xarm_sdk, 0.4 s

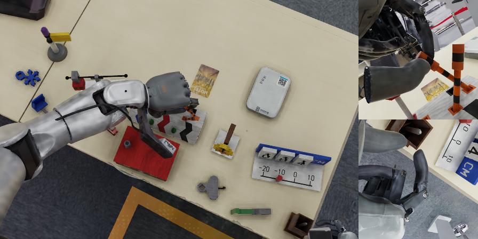R 343 -248 109, 9 76 -65, 98 4 18, 12, tips -38 153 33, -10 162 82, -19 121 31, -40 123 35, -59 115 34. L 464 142 99, 35 -23 -91, -58 71 -40, 8, tips 45 -121 79, 40 -140 115, 16 -111 61, -1 -116 67, -23 -112 66. Camera 140 -5 1228, 25 13 -96, 47 -88 0
right.set_servo_cartesian([343.5, -247.5, 108.7, 164.5, -47.9, 103.8])
right.set_gripper_position(168)
right.move_thumb(-37.5, 153.1, 33.4)
right.move_index(-9.9, 162.0, 82.4)
right.move_middle(-19.3, 120.6, 30.7)
right.move_ring(-39.8, 123.4, 35.3)
right.move_little(-58.9, 115.4, 34.4)
left.set_servo_cartesian([463.8, 141.8, 99.2, -156.3, 6.8, -138.1])
left.set_gripper_position(73)
left.move_thumb(45.0, -121.4, 78.7)
left.move_index(39.7, -140.1, 115.4)
left.move_middle(16.2, -110.9, 60.9)
left.move_ring(-1.3, -115.7, 67.3)
left.move_little(-22.6, -112.4, 66.1)

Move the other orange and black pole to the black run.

right.set_servo_cartesian([343.5, -247.5, 108.6, 164.6, -47.9, 103.8])
right.set_gripper_position(209)
right.move_thumb(-36.9, 153.3, 33.4)
right.move_index(-9.7, 161.3, 82.3)
left.set_servo_cartesian([463.6, 138.2, 94.4, -156.4, 7.0, -138.3])
left.set_gripper_position(0)
left.move_thumb(45.0, -121.3, 79.1)
left.move_index(39.7, -140.0, 115.3)
